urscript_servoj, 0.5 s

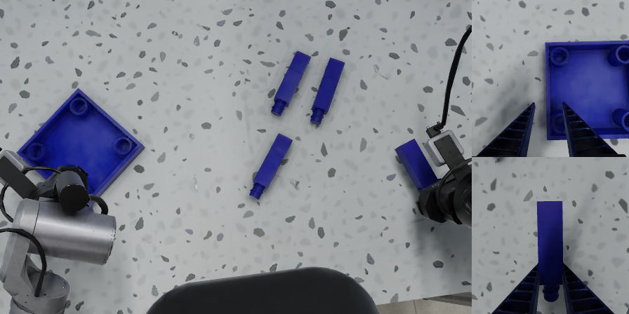R joints 17 -34 -19 -131 -48 91 -105, 230 -362 77, 31 12 -94, 33 -94 -1, 30. L joints -3 21 -17 -127 -7 102 27, 318 281 64, 38 32 -87, 65 -76 1, 40. Camera 167 -18 1012, 17 -2 -99, -14 -99 0
servoj([0.3025, -0.5927, -0.3371, -2.2797, -0.8292, 1.5854, -1.8299]) # right
rq_move(182) # right
servoj([-0.0524, 0.3730, -0.2960, -2.2243, -0.1235, 1.7738, 0.4763]) # left
rq_move(156) # left

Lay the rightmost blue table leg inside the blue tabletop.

servoj([0.0258, -0.5851, -0.1027, -2.2725, -0.8645, 1.6902, -1.4670]) # right
rq_move(219) # right
servoj([0.0128, 0.3979, -0.2640, -2.3435, 0.0238, 1.5775, 0.5257]) # left
rq_move(121) # left
